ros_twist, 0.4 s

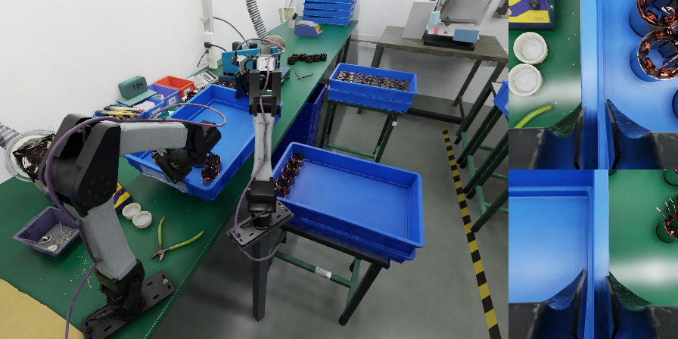R 503 -479 327, 80 34 -50, 41 -91 4, 18. L 242 -34 285, 77 28 -58, 39 -92 6, 18. Camera -377 124 815, 59 -47 -65, -62 -79 0

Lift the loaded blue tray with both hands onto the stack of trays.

right_twist: {linear: {x: -0.073, y: -0.106, z: -0.004}, angular: {x: 0.01, y: 0.02, z: -0.23}}
right_gripper: {position: 0.000}
left_twist: {linear: {x: 0.027, y: -0.055, z: -0.005}, angular: {x: 0.03, y: 0.02, z: -0.23}}
left_gripper: {position: 0.000}
